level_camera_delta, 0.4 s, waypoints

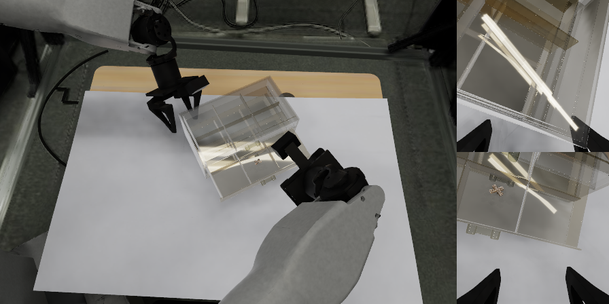R 138 627 221, -14 87 47, 75 -22 63, 59. L -117 674 374, 25 73 -63, -63 -37 -68, 71. Camera 726, -1 92 40, 100 2 0

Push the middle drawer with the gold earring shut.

R540530540509486488513 L500500500501500499501
